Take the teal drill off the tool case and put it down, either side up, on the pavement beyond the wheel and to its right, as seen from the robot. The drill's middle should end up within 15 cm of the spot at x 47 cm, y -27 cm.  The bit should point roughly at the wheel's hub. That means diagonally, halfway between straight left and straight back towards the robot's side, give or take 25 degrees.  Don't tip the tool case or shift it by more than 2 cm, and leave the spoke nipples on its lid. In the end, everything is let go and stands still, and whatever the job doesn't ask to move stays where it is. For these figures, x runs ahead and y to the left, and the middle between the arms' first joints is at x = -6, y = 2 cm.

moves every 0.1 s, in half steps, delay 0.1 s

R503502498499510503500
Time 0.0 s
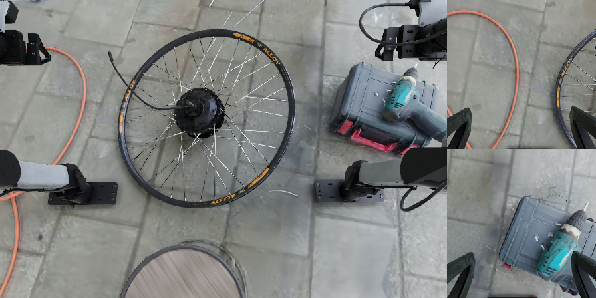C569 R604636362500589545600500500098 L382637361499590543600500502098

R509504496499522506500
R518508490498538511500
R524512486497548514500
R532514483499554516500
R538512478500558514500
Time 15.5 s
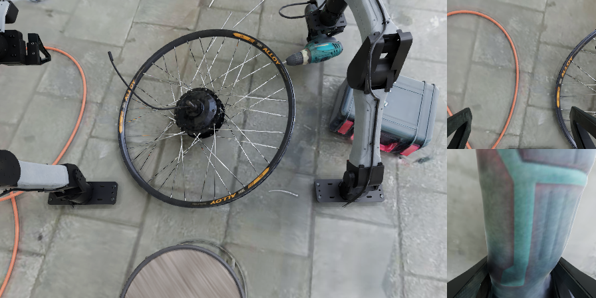C569 R579687419498599513598499521055 L382637361499590543600500502098

R490572510495438489490
R490566507494444492490
R489562505493450493490
R489560502491464494490
R491556501489478495490
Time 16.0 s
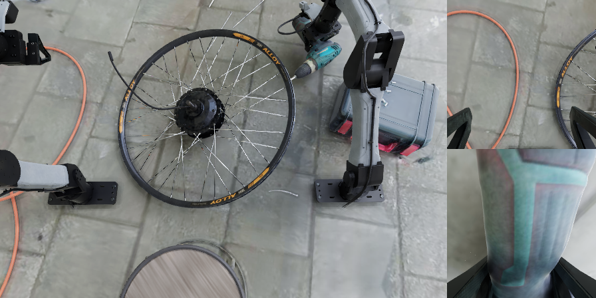C569 R579697419499600509586497551055 L382637361499590543600500502098

R489546502492488498490
R491532501494492499490
R492522498497494499490
R492520498
R492526498
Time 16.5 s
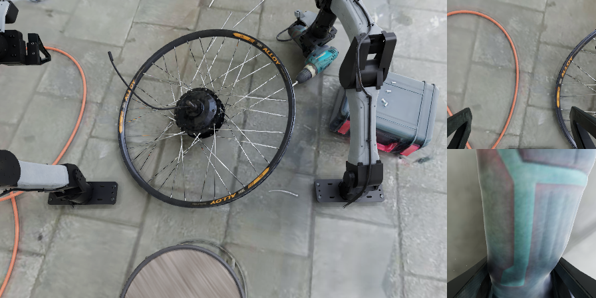C569 R579703420499600505583498556055 L382637361499590543600500502098

R491532497
R491534494
R492528491
R492524491
R492520491
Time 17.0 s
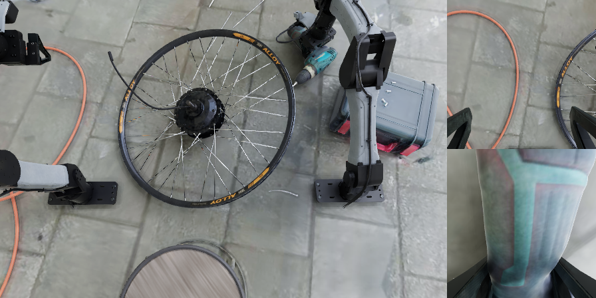C569 R579705420499600506583497556055 L382637361499590543600500502098

R492518491
R493518490
R492518488
R492518488
R492518488
R493516490
R492516491
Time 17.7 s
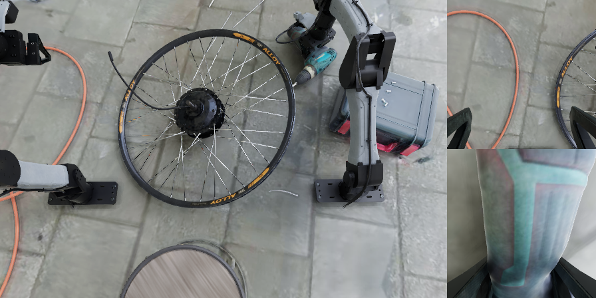C569 R579706420499600506582498557055 L382637361499590543600500502098

R492512491
R492512491
R492512491
R493510493
R493510493
R493510493
R493510493
R493510493
R493510493
R493510493
R493510493
R494520492497498499514
R493528493497498499505
R494528492497498499528
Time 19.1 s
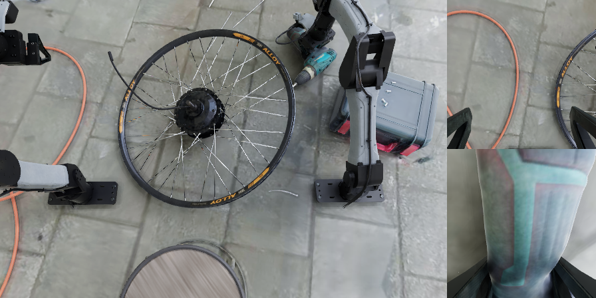C569 R578706420499600506582497557059 L382637361499590543600500502098

R495532489494498499521
R497536485492500498513
R499538484489500498500
R497538482489500498500
R499538481489500498500
R499512484496500498515
